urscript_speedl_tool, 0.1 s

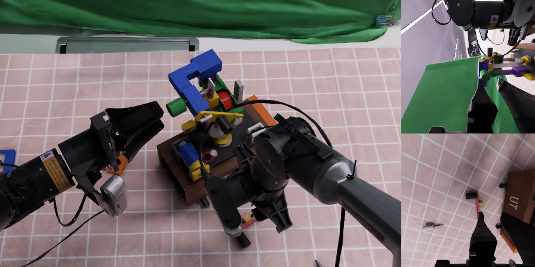R 82 792 323, -10 99 7, -45 -11 89, 42. L -66 617 371, 85 -1 52, -5 99 11, 31. Camera 861, 0 87 49, 100 0 0

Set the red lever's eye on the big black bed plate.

speedl(in_tool([-0.024, -0.006, 0.007, 0.15, -0.09, -0.21]), a=5) # right
rq_move(148) # right
speedl(in_tool([0.000, 0.000, 0.000, 0.00, 0.00, 0.00]), a=5) # left
rq_move(176) # left
